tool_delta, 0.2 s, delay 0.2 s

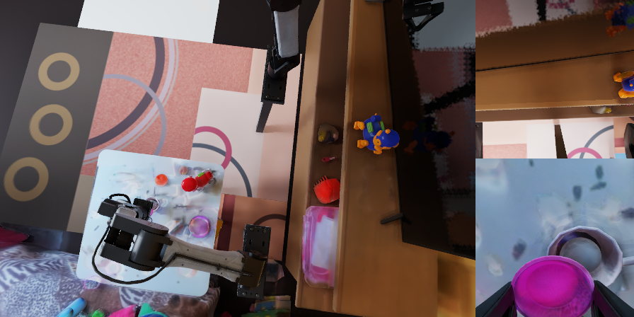R -370 1023 -45, -9 100 3, 23 -1 97, 53. L 408 499 433, 45 89 -9, -14 -3 -99, 98. Camera 1091, 0 99 17, 100 0 0

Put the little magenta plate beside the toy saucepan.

R544488536503499490495 L500500500500500500500
